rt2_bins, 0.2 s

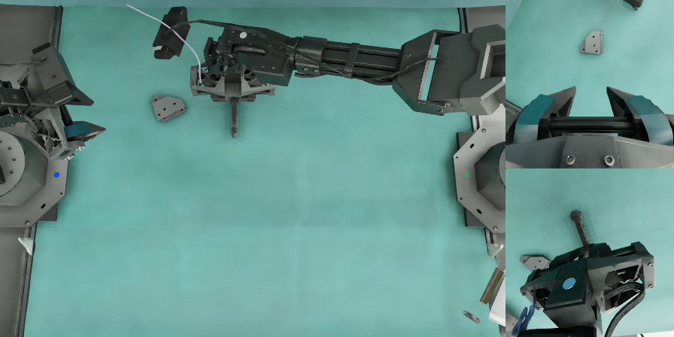R 156 52 27, 1 0 -100, 1 -100 0, 8. L 89 298 103, 25 -48 -84, -89 -46 0, 51. Camera -150 13 786, 21 0 -98, 1 -100 0

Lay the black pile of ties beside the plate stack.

0 128 128 128 128 128 128 255 128 128 128 128 128 128 51
